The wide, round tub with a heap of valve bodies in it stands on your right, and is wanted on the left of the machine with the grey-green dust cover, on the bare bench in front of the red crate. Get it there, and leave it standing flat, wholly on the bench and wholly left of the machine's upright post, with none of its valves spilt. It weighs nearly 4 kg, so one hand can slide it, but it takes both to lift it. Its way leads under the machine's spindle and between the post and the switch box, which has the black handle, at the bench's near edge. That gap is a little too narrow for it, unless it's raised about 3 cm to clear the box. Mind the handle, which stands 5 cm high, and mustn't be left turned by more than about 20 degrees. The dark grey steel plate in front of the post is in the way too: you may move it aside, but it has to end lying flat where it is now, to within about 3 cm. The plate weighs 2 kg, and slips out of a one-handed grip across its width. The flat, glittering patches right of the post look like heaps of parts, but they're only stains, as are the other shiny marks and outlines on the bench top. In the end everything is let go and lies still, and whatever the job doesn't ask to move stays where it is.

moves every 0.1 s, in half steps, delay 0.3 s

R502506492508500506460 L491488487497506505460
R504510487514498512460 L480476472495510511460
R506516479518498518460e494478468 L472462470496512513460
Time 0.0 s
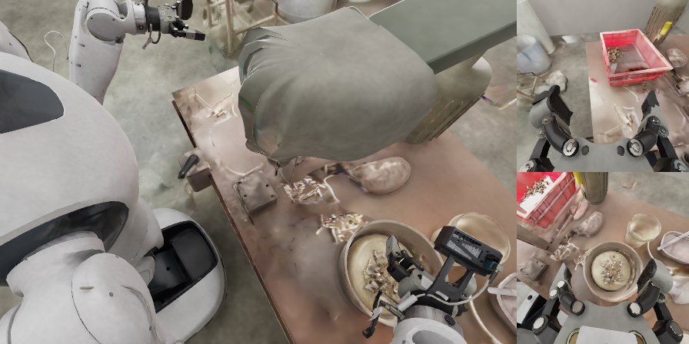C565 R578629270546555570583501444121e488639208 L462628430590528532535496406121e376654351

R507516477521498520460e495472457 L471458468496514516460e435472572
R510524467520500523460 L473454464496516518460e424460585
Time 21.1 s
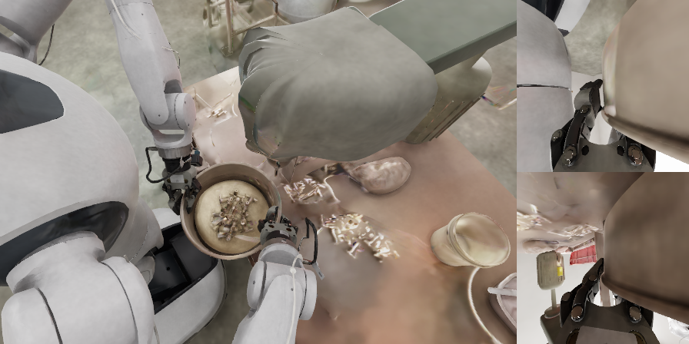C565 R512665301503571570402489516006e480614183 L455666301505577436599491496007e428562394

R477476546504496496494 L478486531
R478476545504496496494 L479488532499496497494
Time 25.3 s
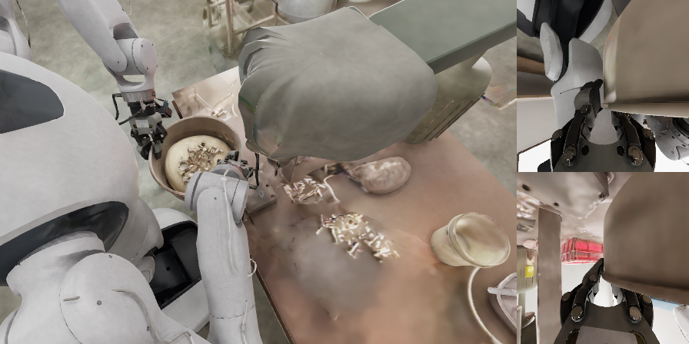C565 R488660336509575566403492522006e493643221 L431662338505580440599489493006e385553408

R493478541507506499494 L498490535496506500495
R495478542507508499494 L501492538496506498495
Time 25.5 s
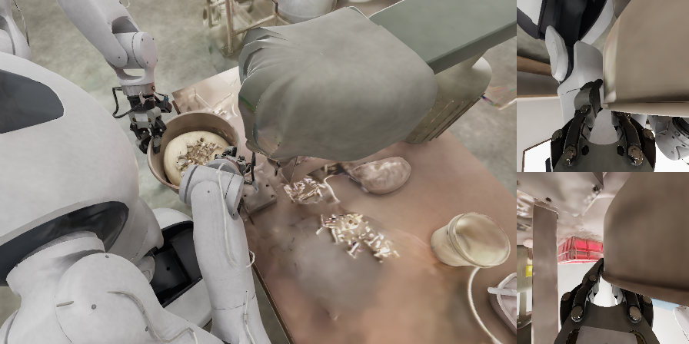C565 R487659339510574566403493523006e494643225 L430661343503580440599489491006e382552407

R495478542507508499494e524492546 L504492538496506498495
R496478543508506497494e527488545 L504492536498506499495
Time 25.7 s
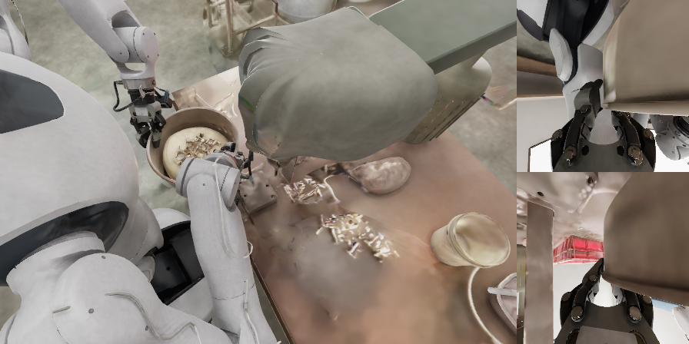C565 R487659341512575565404492526006e494644229 L429661347501580440599489488006e380552407

R501478543507504495494 L506492537498506499495e490504502
R500478545506506496494 L508492538496506498495e495506502
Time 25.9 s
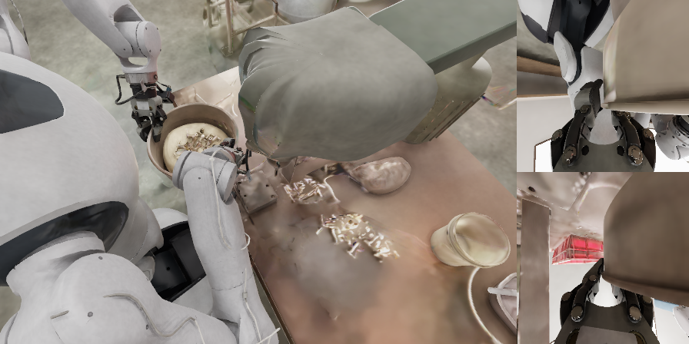C565 R486659344513575565405491529006e496644233 L429661352500580440598489485006e379552407

R502480541505508498494 L511492537496506498495
R502480541507506499494 L511492537496506498495
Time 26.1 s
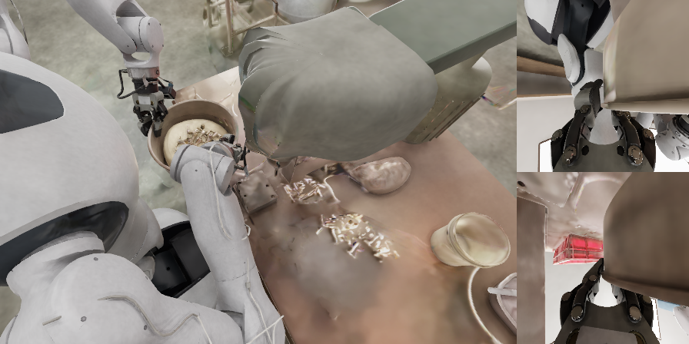C565 R486659347515575565405492531006e497644236 L429661355499580440598489483006e379552407

R502480541508506497494 L512492535496508498495
R504478540508508497494e507494539 L513494536496508500495
